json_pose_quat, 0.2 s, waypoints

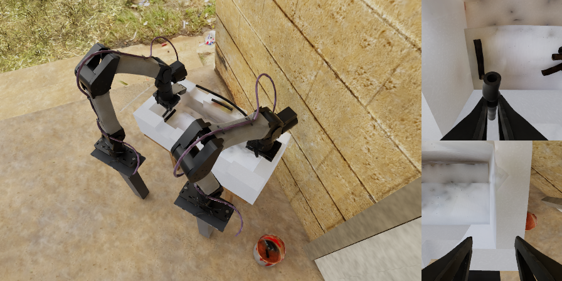R 231 -314 578, 18 -1 -98, -9 -100 -1, 49. L 277 143 504, 4 5 -100, -14 -99 -5, 11. Camera -252 -374 1401, 45 26 -85, 50 -87 0
{"right": {"position": [0.231, -0.314, 0.578], "rotation": [0.000, 0.995, -0.043, 0.090], "gripper": 0.049}, "left": {"position": [0.277, 0.143, 0.504], "rotation": [0.025, -0.997, 0.070, -0.019], "gripper": 0.011}}

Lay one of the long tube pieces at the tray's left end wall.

{"right": {"gripper": 0.050}, "left": {"position": [0.295, 0.148, 0.490], "rotation": [0.032, -0.996, 0.052, -0.061], "gripper": 0.008}}
